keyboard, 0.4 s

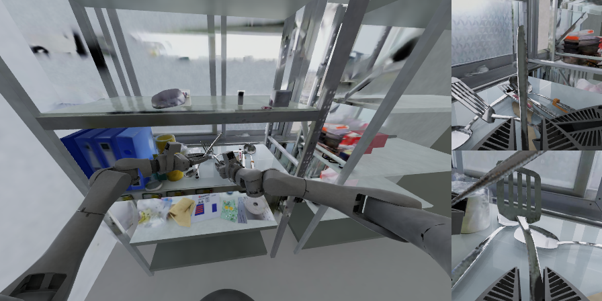R -37 442 609, -41 37 83, 87 -10 47, 25. L -112 374 578, 71 24 66, 68 -1 -73, 27. Base. Camera 541, 0 50 87, 100 -1 0

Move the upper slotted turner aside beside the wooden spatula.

R> f10 s16 k2 e1 x25 L> x27
